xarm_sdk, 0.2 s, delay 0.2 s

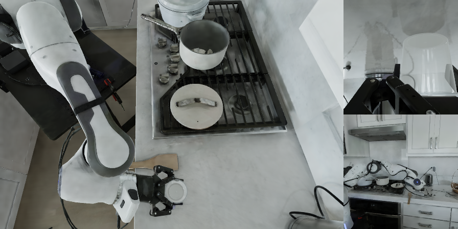R 826 -82 47, 63 54 -56, -62 78 6, 62. Camera 846 -145 705, -30 34 -89, 75 67 0
arm.set_servo_cartesian([826.2, -81.8, 47.4, 174.4, 55.5, -146.0])
arm.set_gripper_position(603)

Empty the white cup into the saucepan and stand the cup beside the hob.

arm.set_servo_cartesian([829.4, -83.7, 46.5, 179.9, 55.3, -141.5])
arm.set_gripper_position(216)
